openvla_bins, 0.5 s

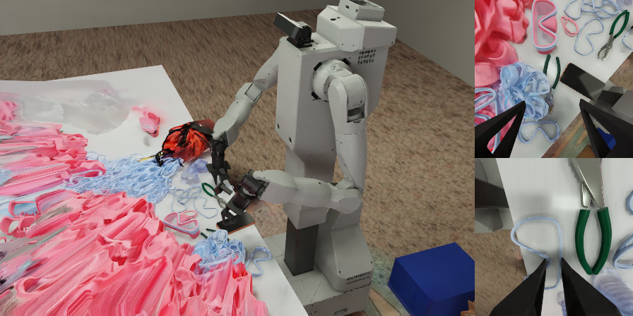R -87 112 2159, 0 84 54, -95 18 -27, 24. L -25 220 1767, -37 63 68, 47 -51 72, 89. Camera 1325, 0 -83 -56

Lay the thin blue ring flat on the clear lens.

131 112 118 128 128 128 62 128 128 128 128 128 128 255
